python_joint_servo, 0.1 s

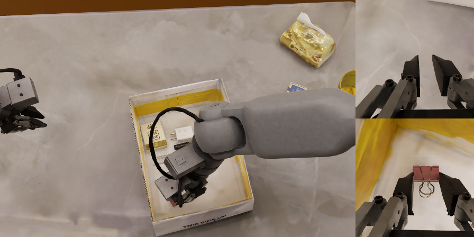R joints 19 74 -93 85 35 -19 -39, 352 59 48, -17 29 -94, 86 50 0, 31. L joints -54 -27 112 -88 -53 12 47, 489 331 214, 15 -39 -91, -94 -33 -1, 20. Camera 106 65 1064, 40 -2 -92, -5 -100 0
right.servo_j([0.329, 1.284, -1.621, 1.491, 0.613, -0.330, -0.674])
right.gripper.move(0.031)
left.servo_j([-0.942, -0.474, 1.959, -1.532, -0.928, 0.217, 0.822])
left.gripper.move(0.020)

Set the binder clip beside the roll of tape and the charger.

right.servo_j([0.331, 1.266, -1.608, 1.509, 0.631, -0.363, -0.661])
right.gripper.move(0.016)
left.gripper.move(0.019)
